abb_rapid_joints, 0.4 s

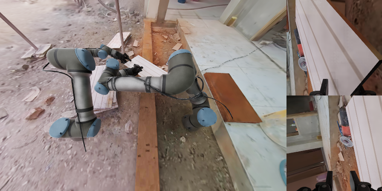R joints -15 -134 -60 -150 42 266, 457 -49 104, 53 -82 -21, 1 25 -97, 28. L joints -93 -140 -68 -75 27 195, 721 69 -21, -17 -87 -46, 8 46 -89, 40. Camera -111 -5 617, 49 -7 -87, -8 -100 4
T_ROB_R: MoveAbsJ [-15.1,-133.6,-59.9,-150.3,42.1,266.4], vmax, fine, tool0;
T_ROB_R: g_MoveTo 28.0;
T_ROB_L: MoveAbsJ [-92.6,-139.9,-67.9,-75.0,27.4,194.8], vmax, fine, tool0;
T_ROB_L: g_MoveTo 40.0;

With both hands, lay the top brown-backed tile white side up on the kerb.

T_ROB_R: MoveAbsJ [-15.1,-133.5,-59.9,-150.3,42.1,266.4], vmax, fine, tool0;
T_ROB_R: g_MoveTo 28.5;
T_ROB_L: MoveAbsJ [-89.4,-137.7,-65.7,-85.0,28.4,201.2], vmax, fine, tool0;
T_ROB_L: g_MoveTo 40.4;
